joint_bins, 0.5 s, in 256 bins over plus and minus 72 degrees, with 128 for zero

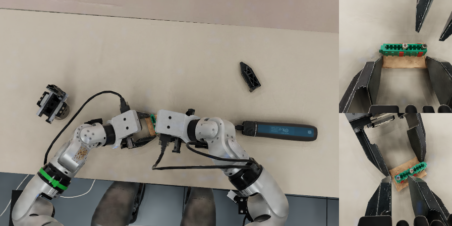R joints -47 -32 40 -7 13 46 56, 269 25 41, 0 72 -70, 100 -1 -1, 18. L joints -18 42 -25 -9 -22 28 -41, 278 58 9, 36 -77 -53, -90 -43 2, 49. Camera 127 -15 1010, 19 3 -98, 15 -99 0

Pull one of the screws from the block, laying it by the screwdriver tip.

128 131 130 130 127 127 126 55 128 128 128 128 128 128 128 22
